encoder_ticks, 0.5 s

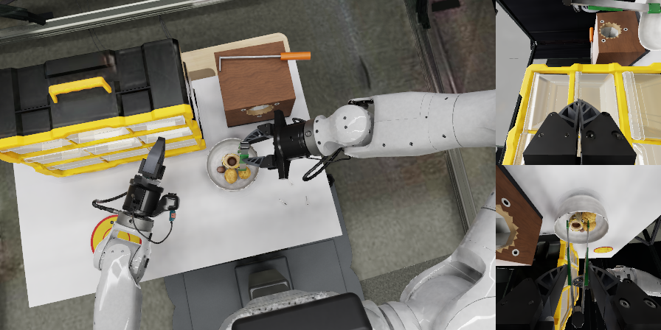R joints 15 -47 -59 -109 -107 15 -11, 356 -10 163, 13 81 -58, -99 16 0, 32. L joints 119 -64 -88 -106 73 -20 22, 407 169 189, 87 -49 9, 8 -5 -100, 0. Camera 155 31 1025, 19 -4 -98, -21 -98 0
2218,1512,1371,802,834,2218,1922,32,3402,1319,1043,845,2882,1820,2299,0

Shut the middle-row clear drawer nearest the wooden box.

2223,1527,1382,795,829,2203,1913,26,3465,1337,1026,823,2860,1827,2337,0
